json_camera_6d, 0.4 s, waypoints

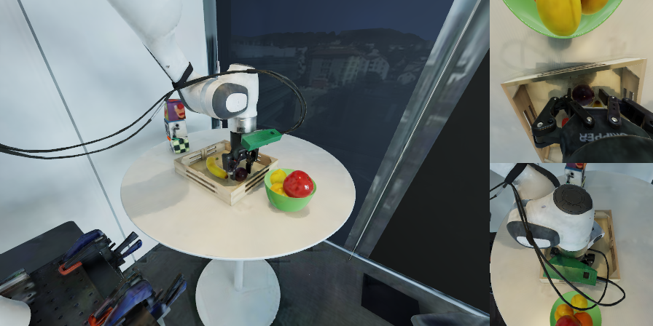R -14 42 658, -3 88 48, -76 29 -58, 69. Camera 397, 3 -87 -49
{"arm": {"position": [-0.014, 0.042, 0.658], "rotation": [0.649, 0.383, -0.657, -0.760, 0.293, -0.580], "gripper": 0.069}}

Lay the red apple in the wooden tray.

{"arm": {"position": [0.027, -0.026, 0.577], "rotation": [0.585, 0.408, -0.701, -0.811, 0.258, -0.526], "gripper": 0.088}}
